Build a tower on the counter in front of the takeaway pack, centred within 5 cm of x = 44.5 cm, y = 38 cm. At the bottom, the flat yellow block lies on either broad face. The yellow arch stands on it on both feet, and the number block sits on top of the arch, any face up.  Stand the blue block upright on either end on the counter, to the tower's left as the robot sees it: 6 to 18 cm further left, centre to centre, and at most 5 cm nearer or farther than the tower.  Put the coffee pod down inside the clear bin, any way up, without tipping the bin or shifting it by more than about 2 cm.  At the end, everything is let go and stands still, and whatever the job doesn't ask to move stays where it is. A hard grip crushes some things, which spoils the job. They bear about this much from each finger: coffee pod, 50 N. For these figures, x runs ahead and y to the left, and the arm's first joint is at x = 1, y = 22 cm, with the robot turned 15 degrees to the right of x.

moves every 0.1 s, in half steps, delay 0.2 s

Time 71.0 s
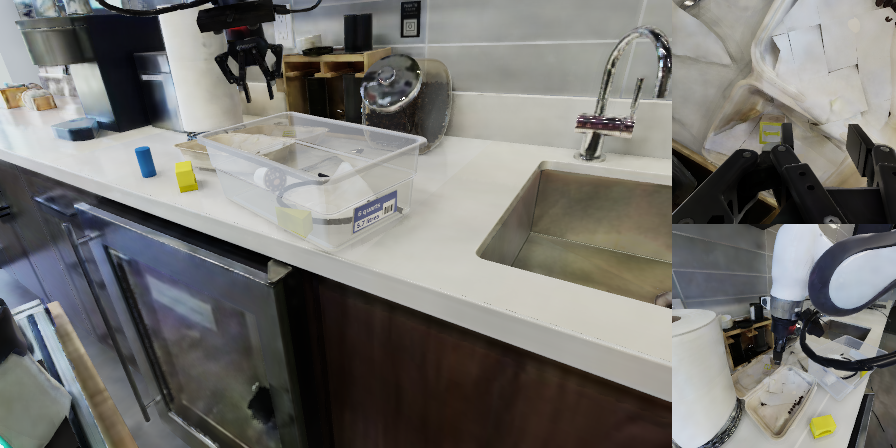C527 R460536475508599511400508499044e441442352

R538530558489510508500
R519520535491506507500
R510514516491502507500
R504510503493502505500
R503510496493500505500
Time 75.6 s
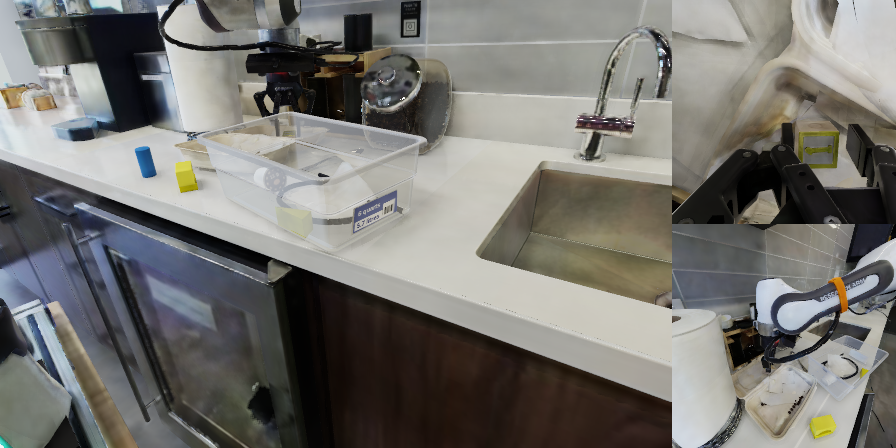C527 R468559484497600503400497500044e453462367

R500510510
R503506507
R503500505
R504498503
R502496502
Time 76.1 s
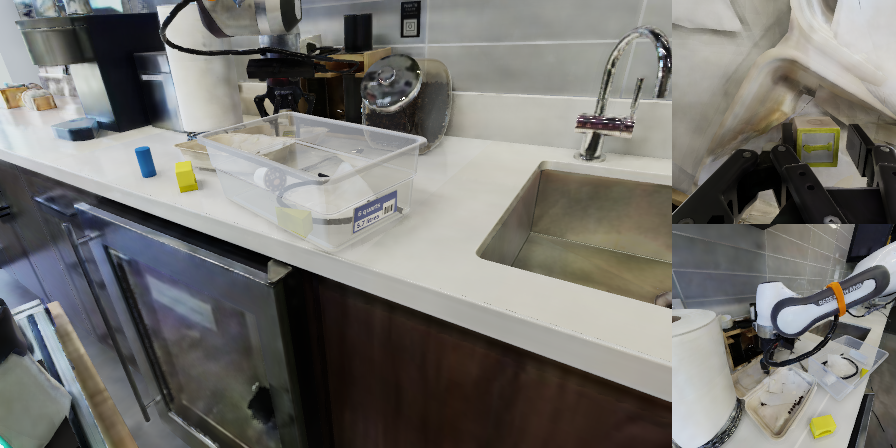C527 R467561485496600505400496500044e453463368

R502496502
R502496502
R502496502
R502496502
hold
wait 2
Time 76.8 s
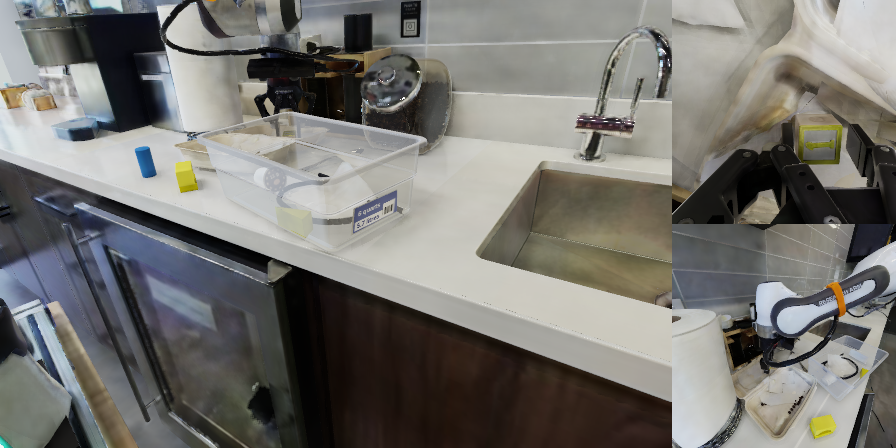C527 R467561486497600505400497500044e453463368

hold
hold
R501500496498500500460
R501500496498500500460
R500500498498498500460
R500500498500500500469
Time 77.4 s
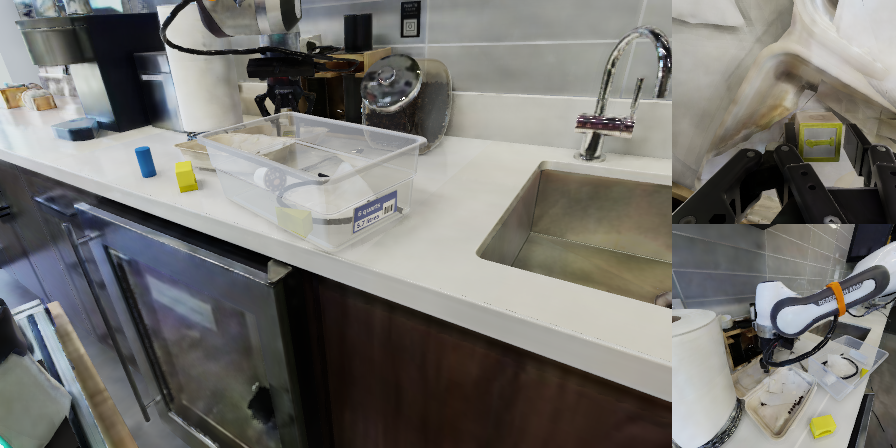C527 R467561486497600505400497500030e453463368

R500500498500500500470
R500500498500500500470
R500500498500500500470
R500494498
R500490498
R499468496
R499446494
R485422478500494500490
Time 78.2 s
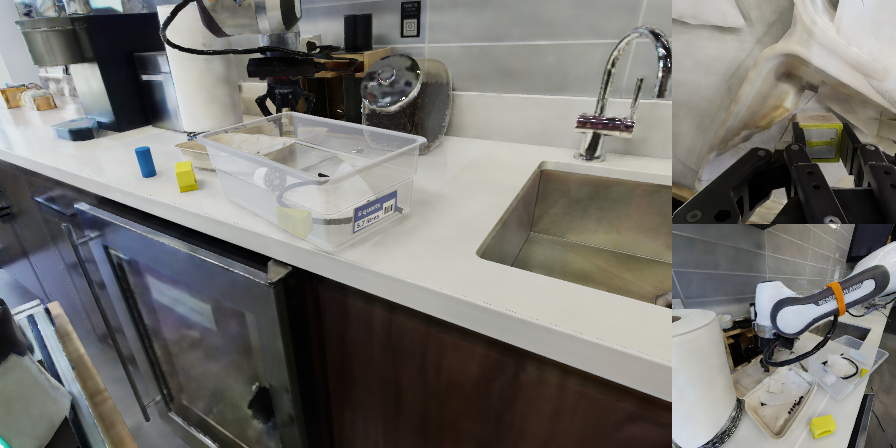C527 R468560486497600505400497500030e453462367

R472406459498490500490
R446404429498484500490
R428414400496478499490
R412428373494474497490
R406440356494472497490
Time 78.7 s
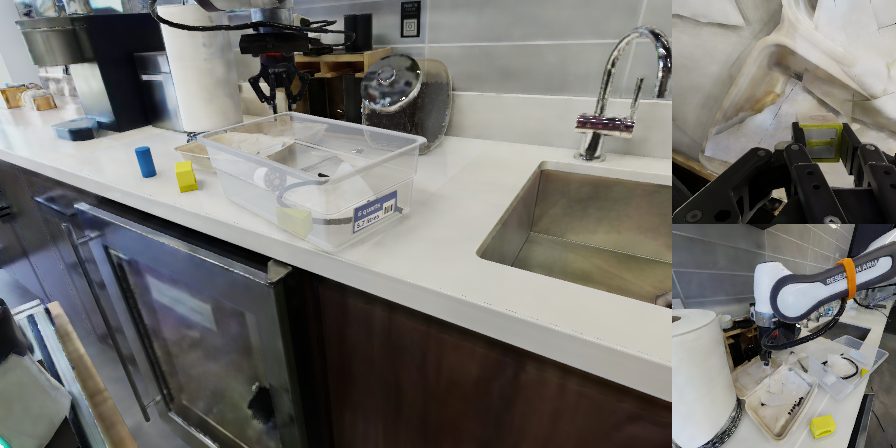C527 R461544482497600505400497494030e448453361

R406456348495470495490
R408470346495472491490
R412494347496474489490
R416512346496478487490
R429530354496480487490
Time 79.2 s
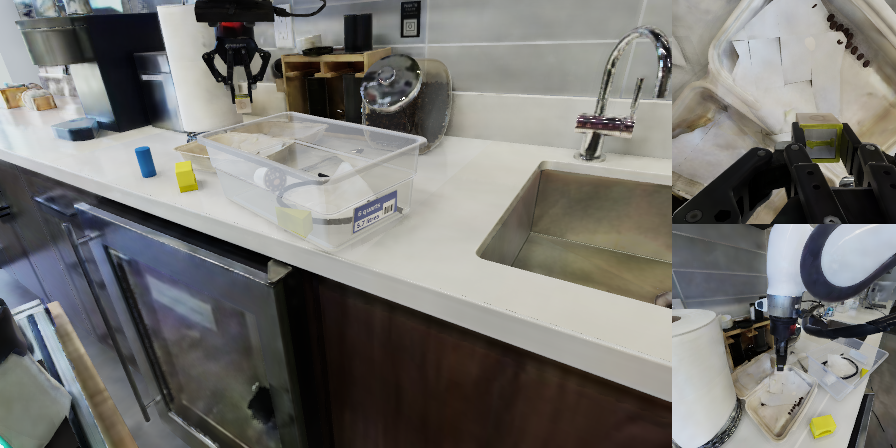C527 R440533462492600503403493476030e432437347

R466540380497488481490
R482548380496490473490
R487548387499490469490
R476546389500490474490
R485544409503492478490
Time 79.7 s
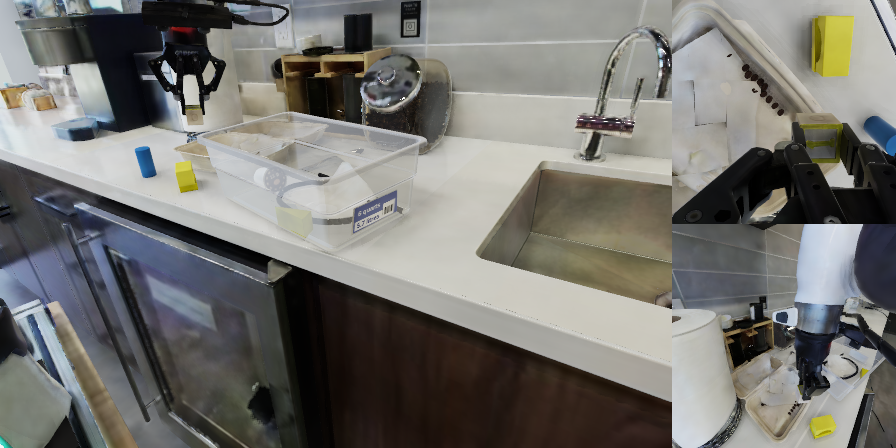C527 R425538445490600499406490466030e404428338

R495544426505494483490
R512540449504498486490
R521538467505500491490
R525528480505502495490
R524522485
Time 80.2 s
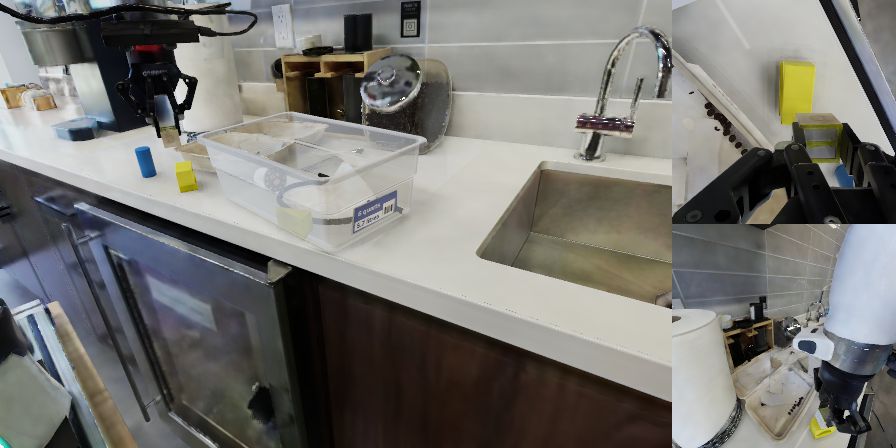C527 R419543434499600498408498462030e384429332

R522518489
R520516489
R518516491
R518514489
R516508490
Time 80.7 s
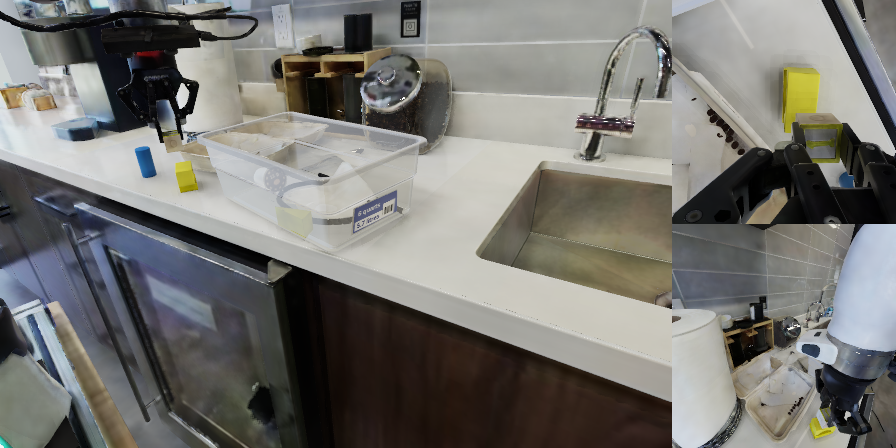C527 R421545433499600499408499462030e383429332

R509502495
R504498499
hold
hold
hold
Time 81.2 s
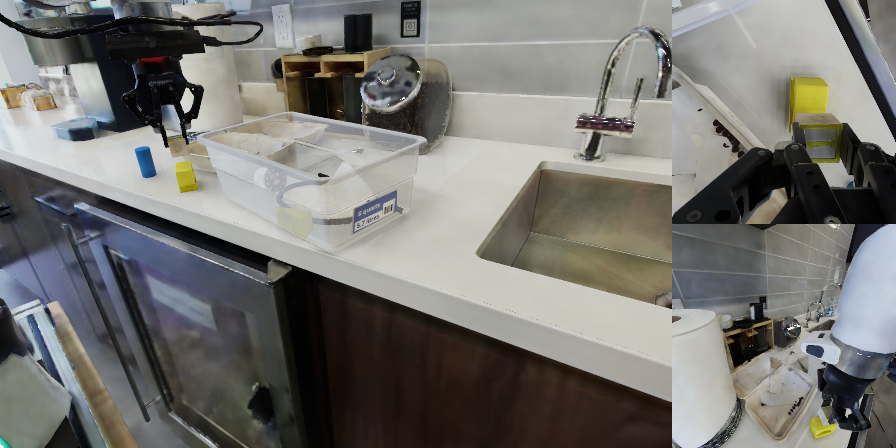C527 R423546432500600500407501463030e382429332

R496502501
R496502501
R496502501
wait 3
R500504500
R498506500
R498514502
R498520502
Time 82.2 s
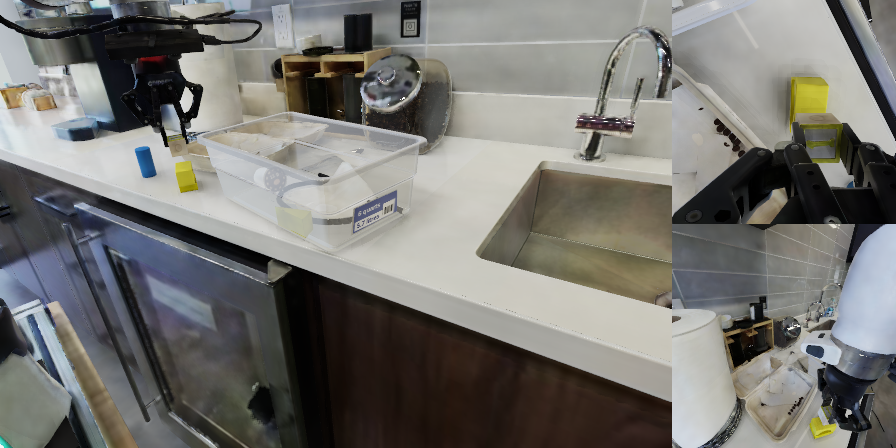C527 R423546432501600500407501462030e381430332

R500520502
R500522502
R502522502
R501518504
R501516504
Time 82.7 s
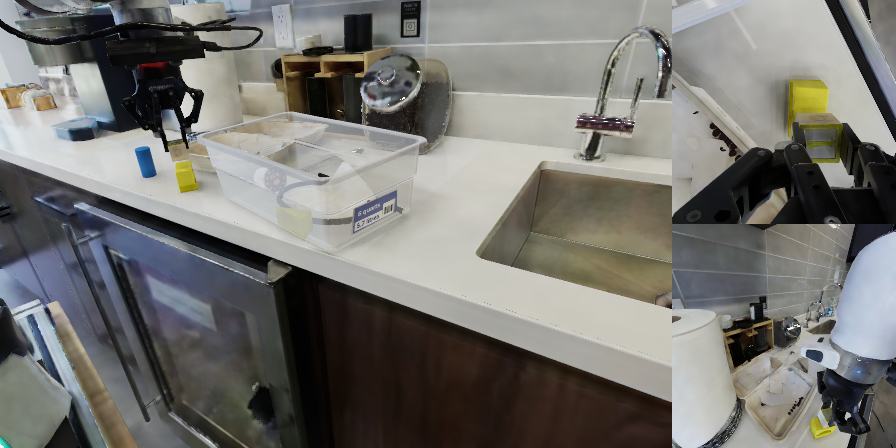C527 R422549432500600500407500462030e382429333

R501514504
R502512502
R502510502
R504508503
R504506503
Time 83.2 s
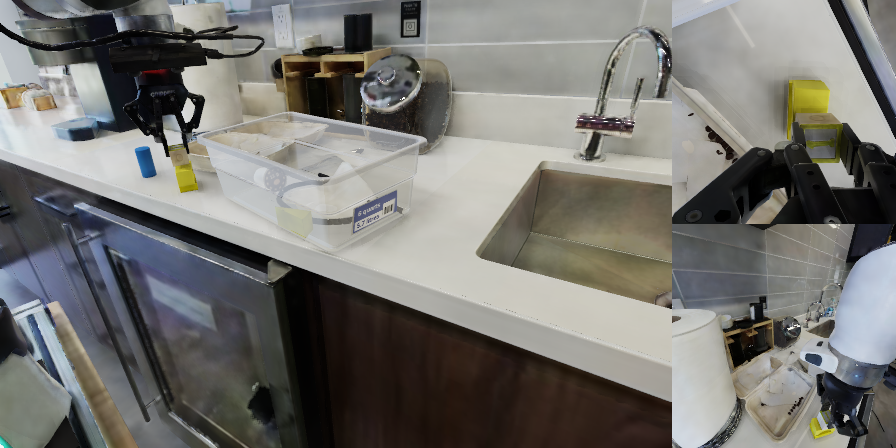C527 R422551432499600500407499462030e384429334

R504506503
R504504503
R502504502
hold
hold
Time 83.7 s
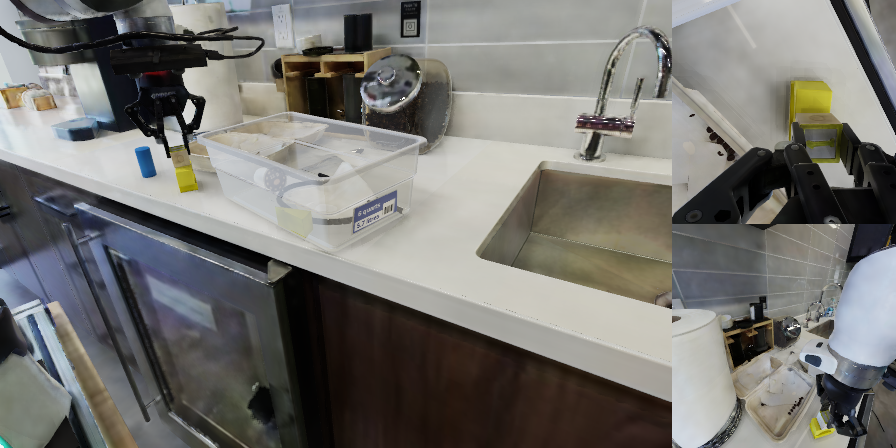C527 R422551432500600500407500462030e385429334

hold
hold
hold
hold
R500498500500500500525
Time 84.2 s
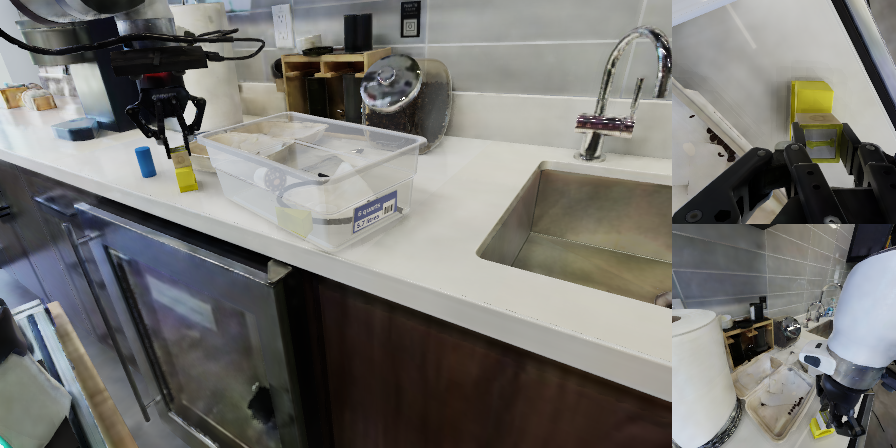C527 R422552432500600500407500463030e386429335

R500498500500500500525
R500498500500500500525
R500498500500500500517
R500492500500500500516
R500486500500500500507
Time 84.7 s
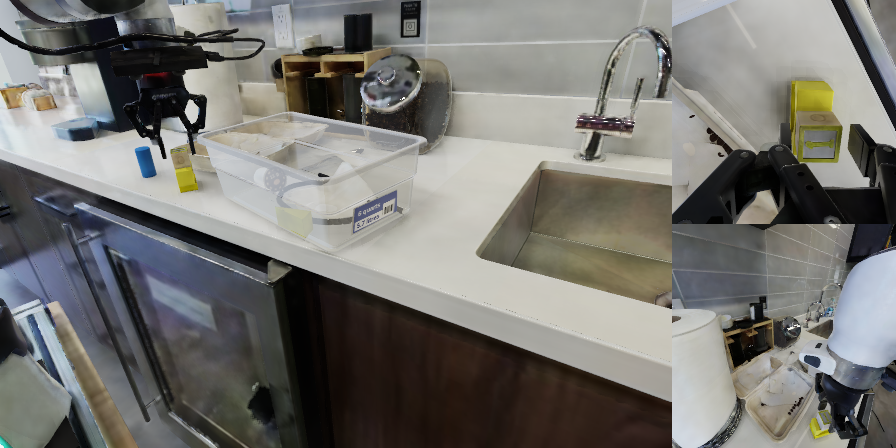C527 R422552432500600500407500463055e386429334

R500468500500500500518
R500448500500500500511
R498420498498500500522
R496396497498500500513
R494386497500498502512
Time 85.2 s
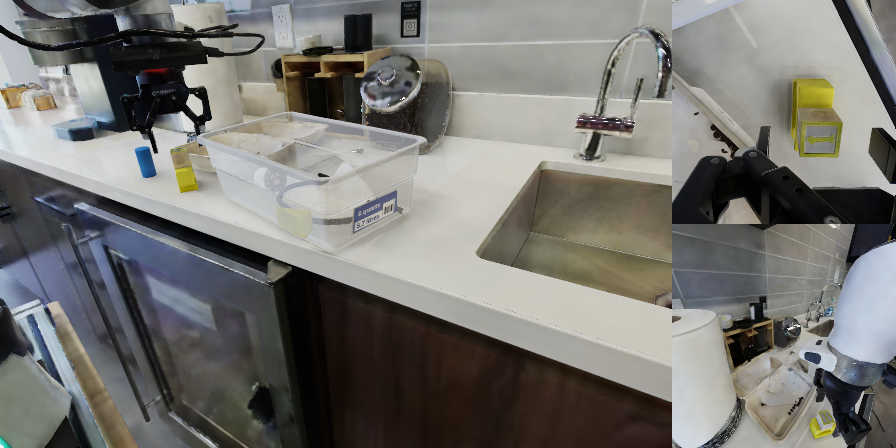C527 R423546433500600500407500463080e384429332

R492384497
R491406495
R491428493
R489456492
R489474492499496506500
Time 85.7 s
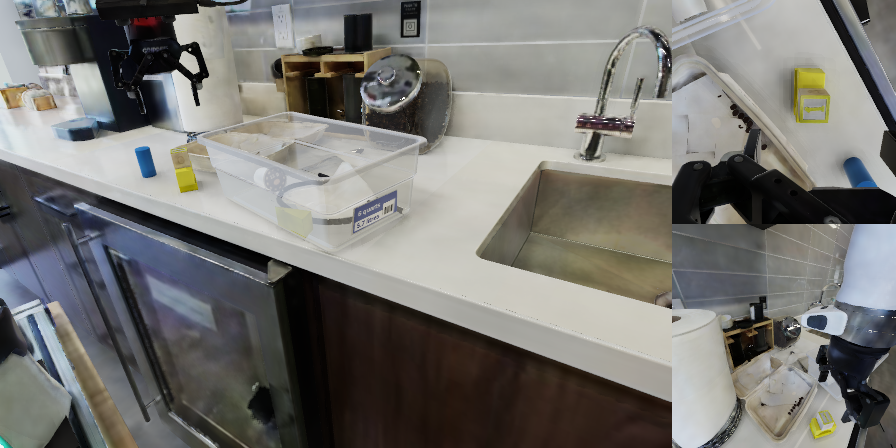C527 R424531433502600500407502464087e378430328

R489484494499496506500
R489488494499496506500
R489488494499496506500
R489488494499496506500
R492488497
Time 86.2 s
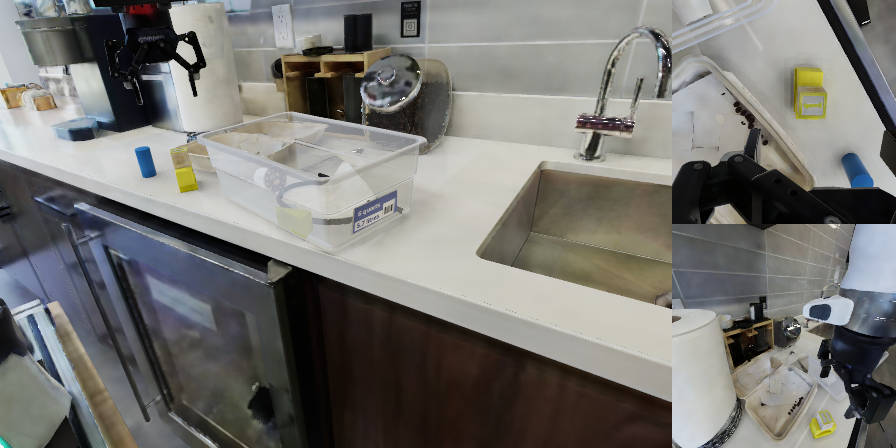C527 R423529433502600500407502463087e377430326

R494490499
R498494500
hold
hold
hold
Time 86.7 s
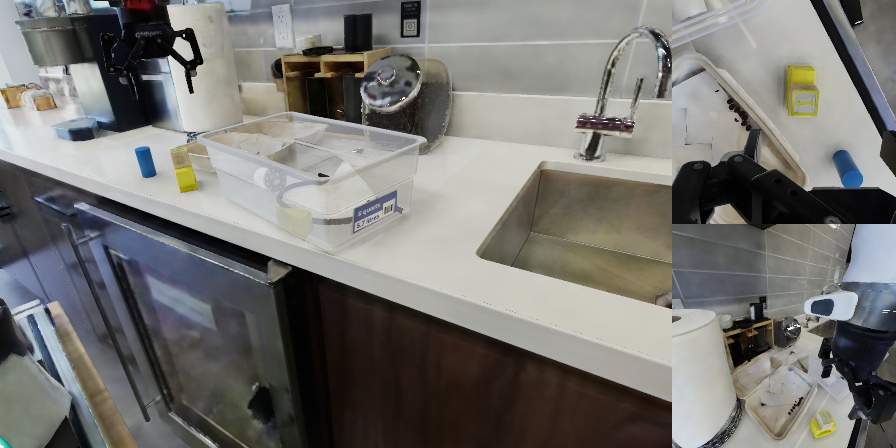C527 R422527432500600500407500462087e376431326

hold
hold
hold
hold
hold
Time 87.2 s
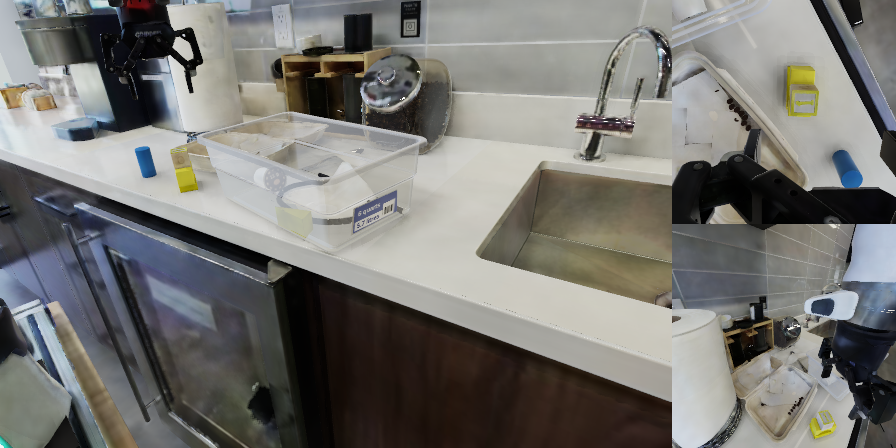C527 R422527432500600500407500462087e376431326

hold
hold
hold
hold
hold
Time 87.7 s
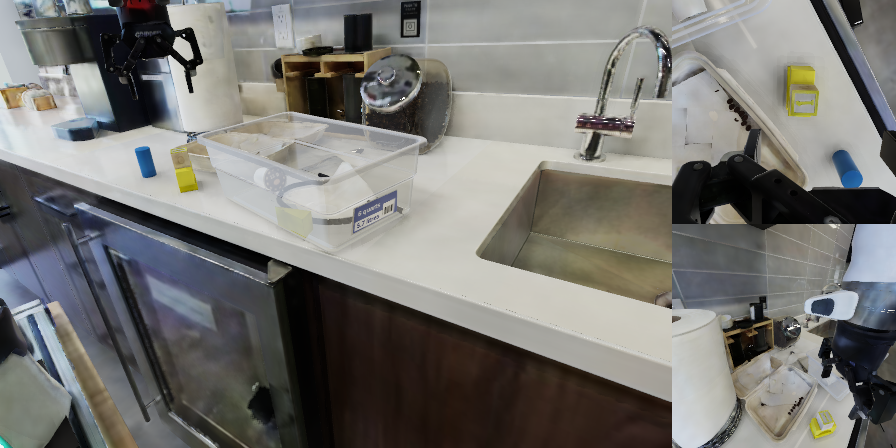C527 R422527432500600500407500462087e376431326

hold
